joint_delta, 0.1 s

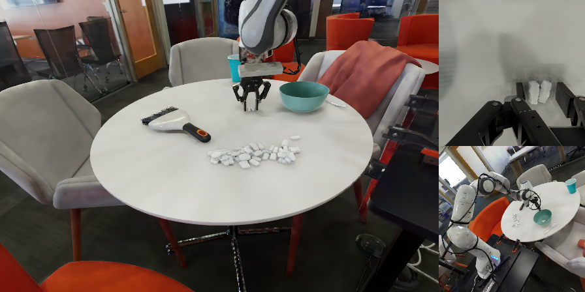R joints -1 57 -2 -94 0 152 39, 660 -18 12, 0 0 -100, 67 74 1, 41. Camera 184 625 371, 60 -58 -55, -73 -68 -7

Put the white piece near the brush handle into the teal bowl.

R500498499498500498497495
